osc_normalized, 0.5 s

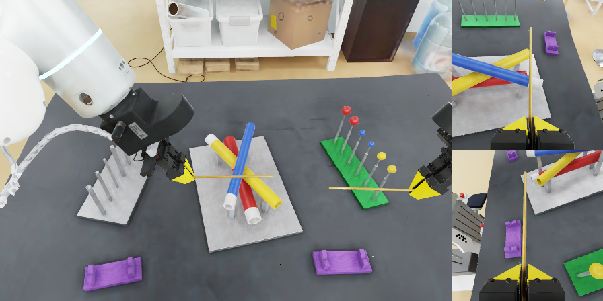R 472 -300 148, -17 52 -84, 97 -6 -23, 3. L 513 91 150, -13 -50 -86, -99 1 14, 4. Camera 183 23 592, 66 -1 -75, -2 -100 -1

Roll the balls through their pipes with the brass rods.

[-0.139, 0.091, -0.005, 0.000, 0.090, 0.010, 1.00, -0.231, 0.399, 0.001, -0.005, 0.049, 0.108, 1.00]
